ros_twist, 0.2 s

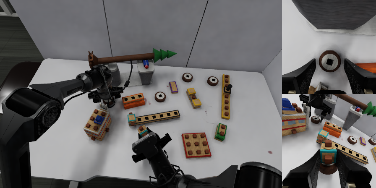R 265 4 82, 82 40 -41, 54 -79 30, 31. L 437 189 27, 23 9 -97, 34 -94 0, 65. Camera 13 -10 697, 57 6 -82, 11 -99 0

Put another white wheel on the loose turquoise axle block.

right_twist: {linear: {x: 0.000, y: 0.000, z: 0.000}, angular: {x: 0.00, y: 0.00, z: 0.00}}
right_gripper: {position: 0.000}
left_twist: {linear: {x: 0.006, y: 0.002, z: -0.016}, angular: {x: 0.00, y: 0.00, z: 0.00}}
left_gripper: {position: 0.064}
